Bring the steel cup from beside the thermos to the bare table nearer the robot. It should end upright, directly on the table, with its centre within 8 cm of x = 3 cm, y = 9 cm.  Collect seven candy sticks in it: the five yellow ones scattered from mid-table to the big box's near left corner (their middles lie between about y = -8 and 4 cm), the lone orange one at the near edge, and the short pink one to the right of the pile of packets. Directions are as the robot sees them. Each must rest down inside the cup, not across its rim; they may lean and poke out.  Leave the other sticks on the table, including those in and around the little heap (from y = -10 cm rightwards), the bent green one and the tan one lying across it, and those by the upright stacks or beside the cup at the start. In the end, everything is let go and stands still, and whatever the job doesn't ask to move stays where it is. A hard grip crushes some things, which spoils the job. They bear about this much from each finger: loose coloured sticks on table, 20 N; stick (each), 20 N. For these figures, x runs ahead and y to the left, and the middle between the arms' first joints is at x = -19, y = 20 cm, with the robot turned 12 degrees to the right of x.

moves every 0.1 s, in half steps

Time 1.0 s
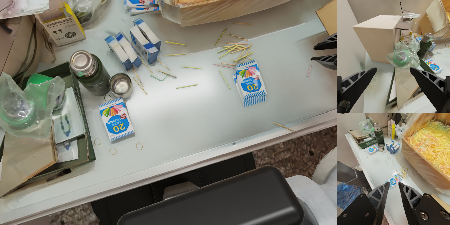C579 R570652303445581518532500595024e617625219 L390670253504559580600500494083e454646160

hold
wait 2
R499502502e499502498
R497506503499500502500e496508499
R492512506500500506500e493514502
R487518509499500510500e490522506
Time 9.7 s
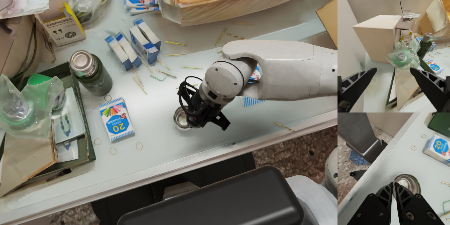C579 R513715278473591467423500563005e601628283 L390670253504559580600500494083e454646160

R500506500
R500506500
R500506500
R498504499
R498504499
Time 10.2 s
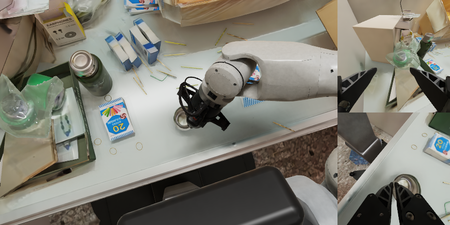C579 R513716278473591467423500563005e601628283 L390670253504559580600500494083e454646160

R500504500
R500504500
R500506500
R500500500
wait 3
R500500500500500500516
R500500500500500500516
R500500500500500500511
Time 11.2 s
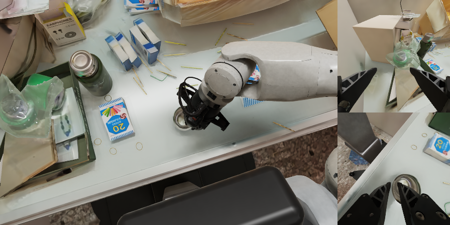C579 R513716278473591467423500563019e601628283 L390670253504559580600500494083e454646160

hold
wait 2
R500474500
R500448500
R522432517509496496500
R550430528517492492500
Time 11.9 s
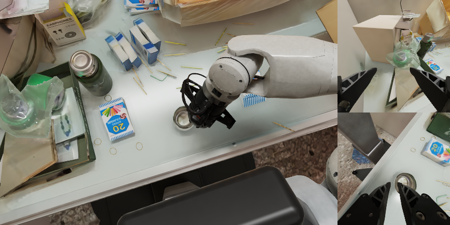C579 R517707279476592470422500562019e605623282 L390670253504559580600500494083e454646160

R571434536521492491500
R578436540521492491500
R584438540520492489500
R582436541520492489500
R569446536519492491500
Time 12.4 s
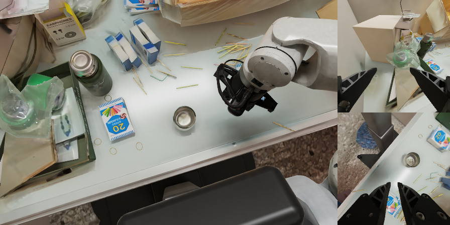C579 R538691289487598485417497556019e617606275 L390670253504559580600500494083e454646160

R554458529519494493500
R527478514509496496500
R507492506
hold
hold
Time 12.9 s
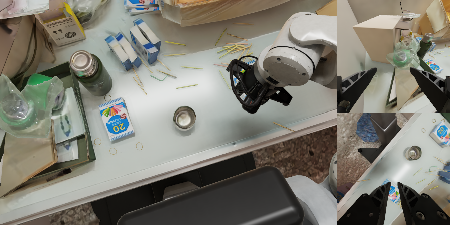C579 R543687292490599491416496554019e620601271 L390670253504559580600500494083e454646160

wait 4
R504506507502502499500e501500498
R520524526509504496500e501500496
R542550549516508494500e505498491
R572572563522510489500e506496487
R599584571527508485500e508496486
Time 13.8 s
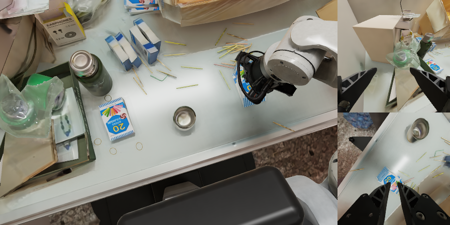C579 R553698304494600507418492557019e621601269 L390670253504559580600500494083e454646160

R621588567531502479500e508494486
R636588554529496477500e508494486
R641580539527488476500e506494485
R639568522523482475500e506492485
R625558506517478476500e506494487
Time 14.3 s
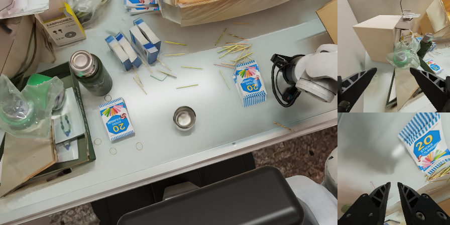C579 R585717318510593534411493545019e622599265 L390670253504559580600500494083e454646160

R605546494510478480500e505494491
R580532487506482485500e505494491
R551518489503488490500e504494495
R521508491e501498498
R505502497
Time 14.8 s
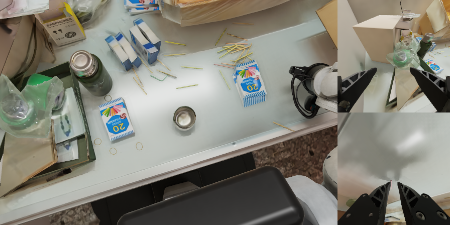C579 R599722317515591540406500534019e623599264 L390670253504559580600500494083e454646160

hold
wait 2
R504502501
R504502501
R503502503
R503504503500502500500
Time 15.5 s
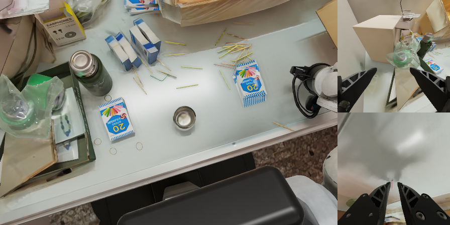C579 R600723317515591540406500534019e623599264 L390670253504559580600500494083e454646160

R503504505
R501504504
R501502504
R501502504
R501504504
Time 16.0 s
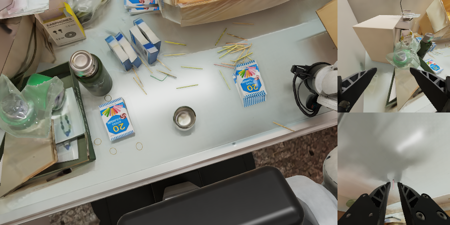C579 R601724318515591540406501535019e623599264 L390670253504559580600500494083e454646160

R501504504
R501504504499502502500
hold
R499502502
R498504499
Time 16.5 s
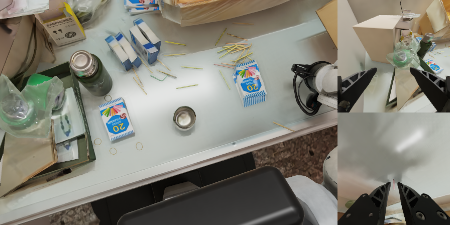C579 R601724319515591539407500536019e623600265 L390670253504559580600500494083e454646160

R498506499
R498506499
R499506498
R500500500
hold
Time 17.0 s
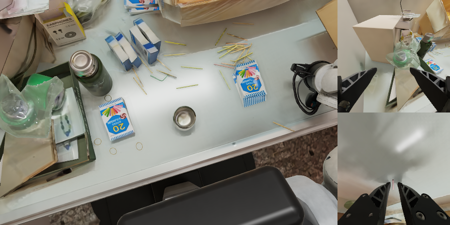C579 R601725319515591540407500536019e622600265 L390670253504559580600500494083e454646160

R500498500
hold
R500500500
R500502500
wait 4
R498502499500500500486
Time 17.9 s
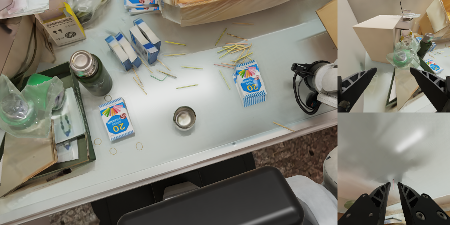C579 R601725319515591539407500536019e623600265 L390670253504559580600500494083e454646160

R498502499500500500486
R499502498500500500494
R501502496
R501502496
R501502496
R501482496
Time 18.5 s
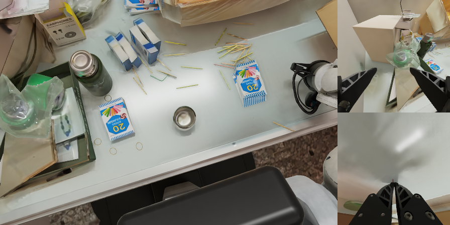C579 R601724319515591539407500536003e623600265 L390670253504559580600500494083e454646160

R501462496
R481440495495502503500
R458430488490502506500
R430430483482502512500
R417436477475504514500
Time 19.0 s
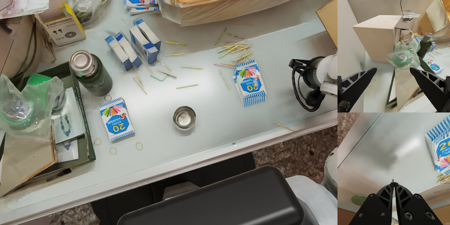C579 R592711314511596527408500538003e624592261 L390670253504559580600500494083e454646160

R410436479473504513500
R411436477473504513500
R423446485478504513500
R437456489480504511500
R468476497490502506500
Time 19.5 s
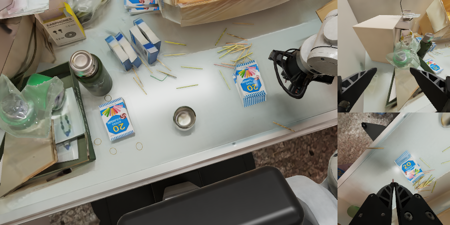C579 R574699307502600504409500542003e624593262 L390670253504559580600500494083e454646160

R490490506
hold
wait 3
R493502502e499504504
R469510500499502504500e493520517
R433522496496504507500e484540537
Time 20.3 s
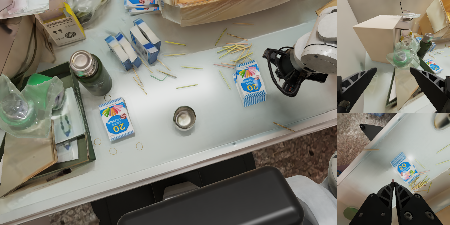C579 R568699308499600503410498543003e622596265 L390670253504559580600500494083e454646160

R403530490492504508500e473560553
R379532479489502509500e460572564
R364530467487504509500e448576567
R355524454485502508500e433578569
R354516443485500508500e424576564
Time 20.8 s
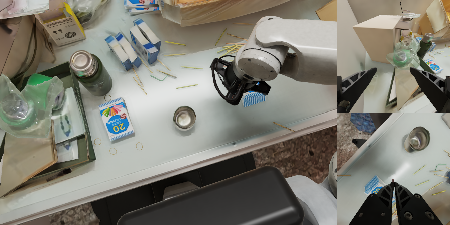C579 R535706300492599493412496547003e610614281 L390670253504559580600500494083e454646160

R365506434484500506500e421568555
R380500430482500503500e419558546
R399494437485498502500e426546536
R427492449489498501500e441532525
R457494469494498500500e465518513
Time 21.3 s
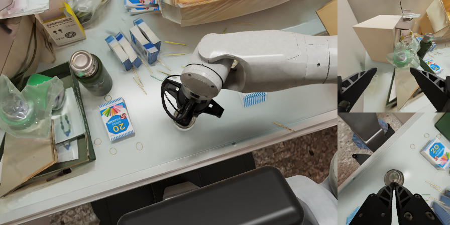C579 R510705285489598481412499547003e593626291 L390670253504559580600500494083e454646160

R485500487e486508505
hold
hold
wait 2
R500524500e497508495
R500566500e490522491
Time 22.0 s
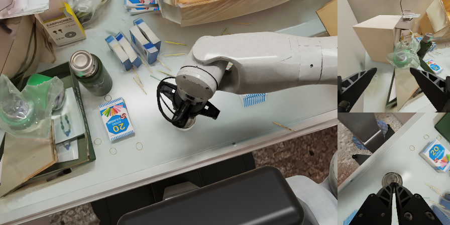C579 R508709284489597481411499546003e591628291 L390670253504559580600500494083e454646160

R503578497e489526489
R506544493e496514493
R501512496
hold
hold
hold
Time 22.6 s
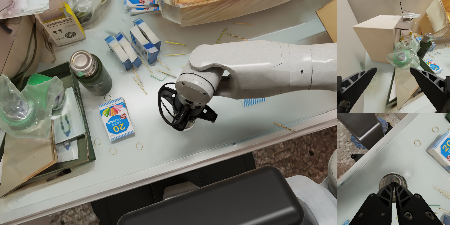C579 R508716283490597480411500546003e589631290 L390670253504559580600500494083e454646160

R500498500500500500517
R500494500500500500517
R500468500501512498510
R499444502501524496500
R529428502502528499500
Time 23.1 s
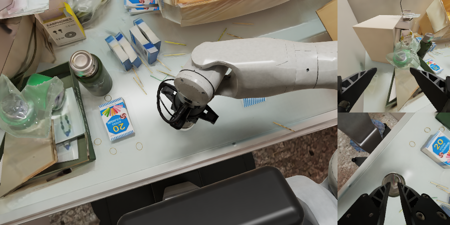C579 R509711283490598481416502554019e590630290 L390670253504559580600500494083e454646160

R565422499503530497500
R576436496503528497500
R564450493502524499500
R537474494501514498500e533464486
R509492498e508484502
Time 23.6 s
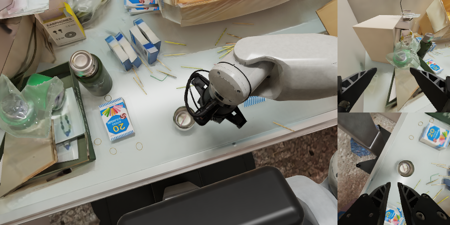C579 R523697282489598485430503571019e606618284 L390670253504559580600500494083e454646160

hold
hold
hold
R500500500e500498500
R501504496498504501500e505496497
R503512490493512504500e511494491
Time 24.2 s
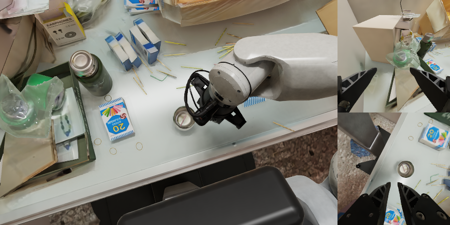C579 R523697282487598484432503573019e607617284 L390670253504559580600500494083e454646160

R510520488492518506500e516492486
R514526485490522506500e520488481
R519528484488526505500e522486481
R524532488489532503500e523484477
R532536490491538502500e526482474
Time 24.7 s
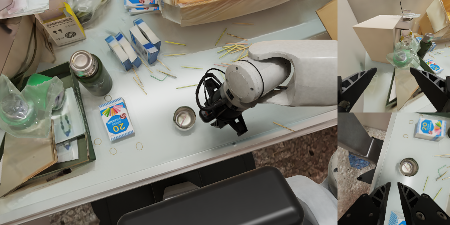C579 R526704279477595481451506587019e612614279 L390670253504559580600500494083e454646160

R541538493492542500500e526478472
R553540496493546496500e526474472
R563542503496548493500e524474471
R578542505497550487500e524472471
R590542504500550484500e523470471
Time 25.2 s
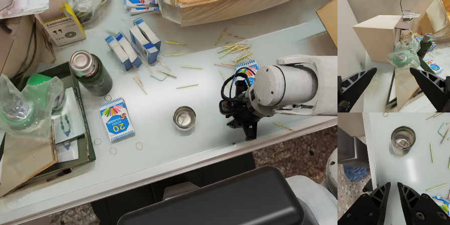C579 R538713280474596487489510599019e618608272 L390670253504559580600500494083e454646160

R599540502501548482500e520470472
R606536498502544478500e518470474
R606528498503540476500e515472477
R604522491502536478500e512474478
R596518491502530478500e509476482
